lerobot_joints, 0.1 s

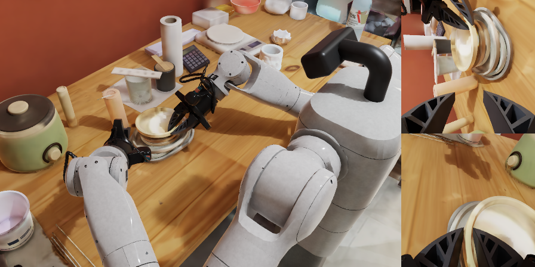R joints 113 67 -115 -107 -15 34 69, 440 27 82, 29 75 -59, 95 -14 28, 12. L joints 91 -28 -94 -117 18 -27 -45, 447 187 150, 56 -67 -50, -32 38 -87, 44. Camera -131 570 810, 47 -55 -69, -75 -66 1
{"right_j1.pos": 113.1, "right_j2.pos": 67.2, "right_j3.pos": -114.7, "right_j4.pos": -107.2, "right_j5.pos": -15.1, "right_j6.pos": 34.1, "right_j7.pos": 68.6, "right_grip.pos": 13, "left_j1.pos": 91.4, "left_j2.pos": -28.3, "left_j3.pos": -93.6, "left_j4.pos": -117.1, "left_j5.pos": 17.8, "left_j6.pos": -26.7, "left_j7.pos": -45.1, "left_grip.pos": 49}

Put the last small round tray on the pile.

{"right_j1.pos": 112.7, "right_j2.pos": 67.2, "right_j3.pos": -114.8, "right_j4.pos": -106.8, "right_j5.pos": -15.1, "right_j6.pos": 33.4, "right_j7.pos": 68.1, "right_grip.pos": 0, "left_j1.pos": 91.4, "left_j2.pos": -28.3, "left_j3.pos": -93.6, "left_j4.pos": -117.1, "left_j5.pos": 17.8, "left_j6.pos": -26.7, "left_j7.pos": -45.1, "left_grip.pos": 49}
